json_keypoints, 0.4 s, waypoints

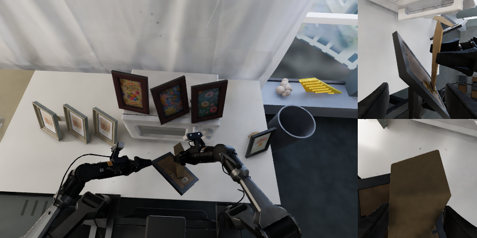R 202 -50 204, 6 64 -77, 34 -74 -59, 58. L 155 96 244, 30 -79 -54, 3 -56 83, 59. Camera 4 -38 992, 43 1 -90, 7 -100 2
{"right": {"points": [194.5, -126.8, 296.0, 188.4, -21.5, 226.8, 214.7, -78.8, 181.1]}, "left": {"points": [118.8, 190.4, 308.4, 156.0, 74.1, 276.4, 153.8, 117.9, 211.1]}}

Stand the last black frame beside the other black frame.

{"right": {"points": [195.5, -128.7, 296.7, 196.6, -37.1, 217.0, 208.9, -64.5, 194.5]}, "left": {"points": [113.1, 189.0, 312.3, 154.9, 72.1, 290.1, 143.9, 107.1, 221.5]}}
